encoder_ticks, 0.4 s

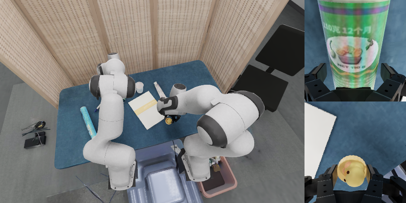R joints 2 -14 26 -168 33 145 -11, 257 -105 95, -19 14 -97, -59 -80 0, 44. L joints -16 44 20 -94 -15 115 -36, 590 259 39, -35 0 -94, 3 -100 0, 82. Camera -186 43 1126, 51 -3 -86, -9 -100 -2
2067,1891,2342,134,2423,3694,1922,44,1862,2549,2281,975,1872,3352,1636,82

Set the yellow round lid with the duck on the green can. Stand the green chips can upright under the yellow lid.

2067,1891,2342,134,2423,3694,1922,4,1863,2550,2280,973,1871,3354,1638,25
